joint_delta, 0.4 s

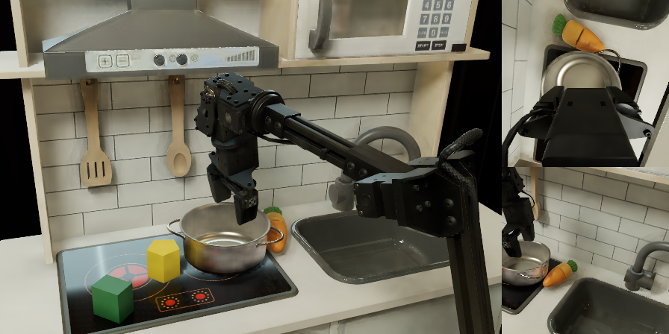R joints 19 20 -26 -12 92 98, 375 96 85, 12 -16 -98, -98 -18 -9, 51. Camera -207 318 396, 85 -36 -39, -38 -93 3

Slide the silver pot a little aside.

R505522483498512513500
